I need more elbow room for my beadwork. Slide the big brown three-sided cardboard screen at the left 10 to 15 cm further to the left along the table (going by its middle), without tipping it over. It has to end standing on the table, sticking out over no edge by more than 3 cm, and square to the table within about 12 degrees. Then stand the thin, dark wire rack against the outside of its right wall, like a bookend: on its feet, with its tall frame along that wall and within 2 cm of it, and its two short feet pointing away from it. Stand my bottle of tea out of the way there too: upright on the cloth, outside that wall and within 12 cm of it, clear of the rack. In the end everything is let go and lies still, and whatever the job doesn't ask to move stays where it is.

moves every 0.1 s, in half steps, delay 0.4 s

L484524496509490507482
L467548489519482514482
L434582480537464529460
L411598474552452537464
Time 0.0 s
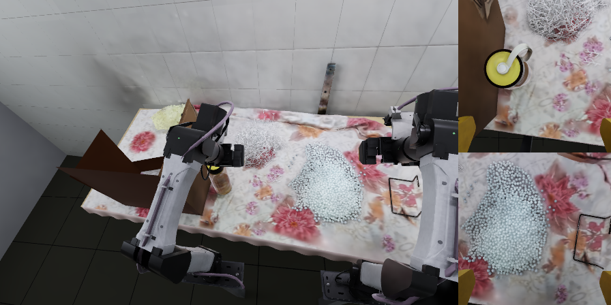C552 R581642341506587549599501487094 L468644353504588548599502488094

L391612476558440545460
L382614485563432548464
L385602499559436547471
L392590506552442541489
L415556510539456532500
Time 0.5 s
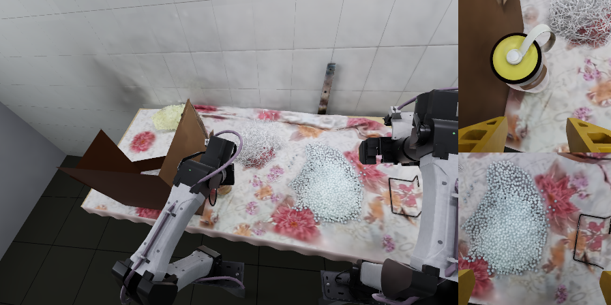C552 R581642341506587549599501487094 L462663350487578562599515501036

L434534506527466526500
L456508504516476519500
L470496499507486515500
L480488498505490510500
L484486499507492507500
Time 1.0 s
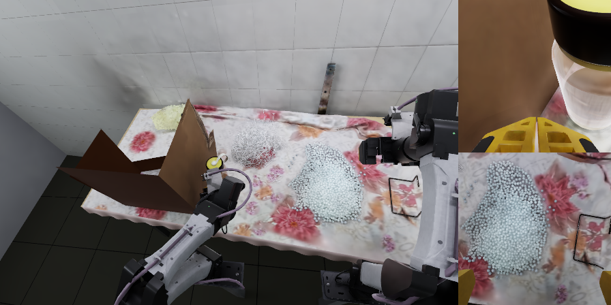C552 R581642341506587549599501487094 L445687352451547573587529540000

L486486499507492505500
L488486499507494505500
L490490501504494504500
L494492501
L496496500
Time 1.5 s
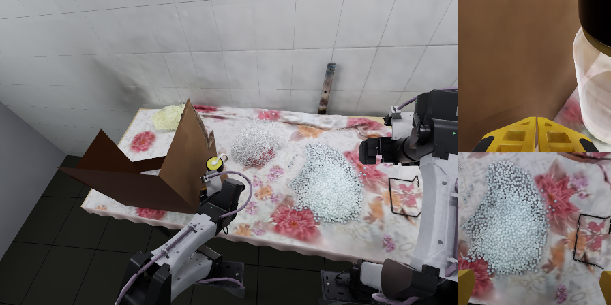C552 R581642341506587549599501487094 L443688351446545572584533543000

hold
hold
hold
hold
L487498507
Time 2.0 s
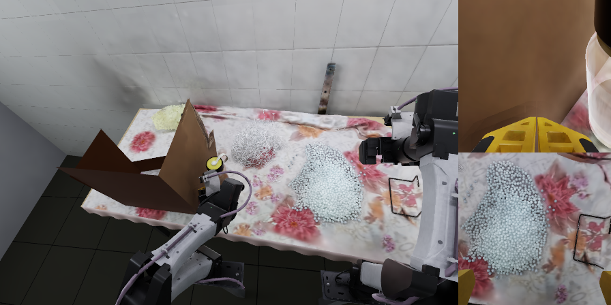C552 R581642341506587549599501487094 L441687351443542571582534546000

L471498513
L455504514
L451514515492510503500
L445518515488512505500
L437518514487510509500
L437520514487510509500
L437520516487510509500
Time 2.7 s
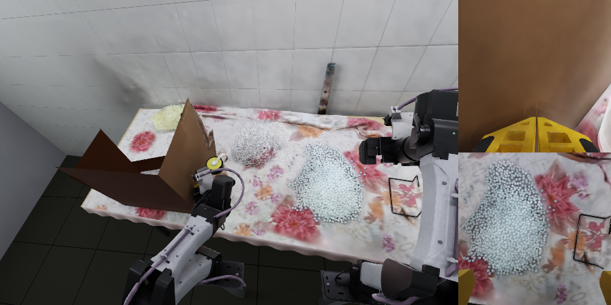C552 R581642341506587549599501487094 L435685354442539571581528551000

L439520518487510507500
L440520520489510507500
L442520520490510505500
L442520520490510505500
L447520517492508503500
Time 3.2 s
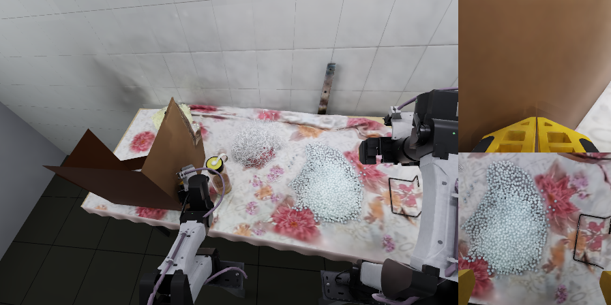C552 R581642341506587549599501487094 L421684359442536573581528551000

L451516517494506503500
L482512506494504501500
L510508497494502501500
L514502497
L510496499
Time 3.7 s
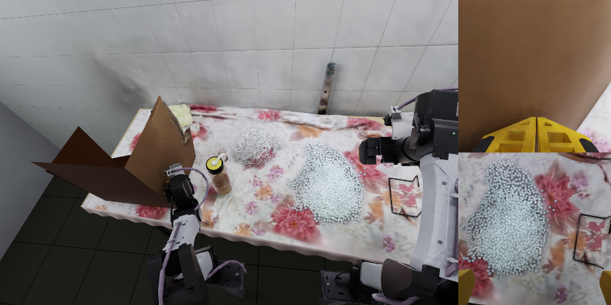C552 R581642341506587549599501487094 L409685363443535574582531548000

L510500503
L512502503
L512502503
L510500503
L506500503
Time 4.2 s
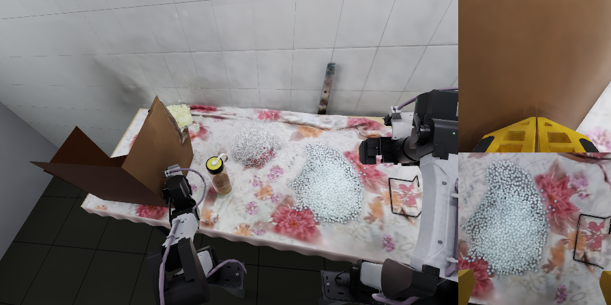C552 R581642341506587549599501487094 L407687362442537572581534548000

L504502502
L504500502
L504502502
L504500502
hold
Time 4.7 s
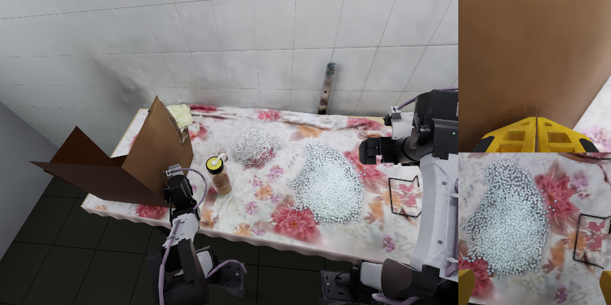C552 R581642341506587549599501487094 L408687362442537573581534547000

hold
L527492487501506494516
L552484475503510490516
L587464462513516485539
L606458452516520478529
L614462451518518476540
L609462458520514474529
L602468472518510474536
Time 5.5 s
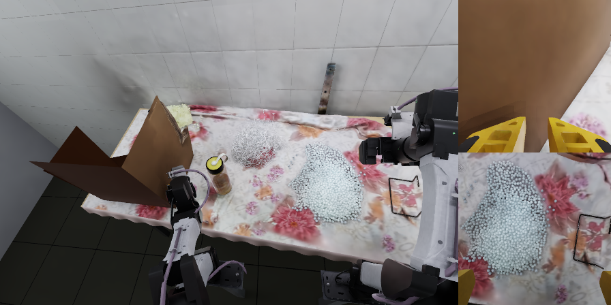C552 R581642341506587549599501487094 L417685358450541577586530540031

L595464483519504472523
L585464506520498476510
L574468523520492478500
L547482532515488485500
L527488534511488489500
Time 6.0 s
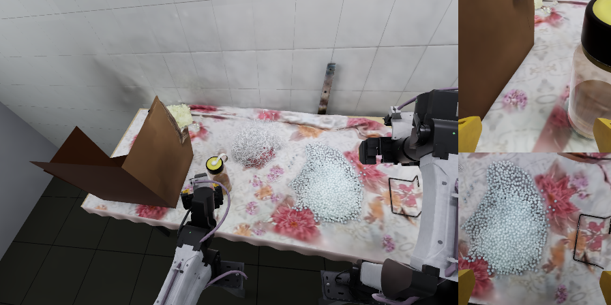C552 R581642341506587549599501487094 L446683350477542588597514519093

L506482524509488493500
L499482514506490497500
L497476510508492497500
L497476510508494499500
L497476510506494499500
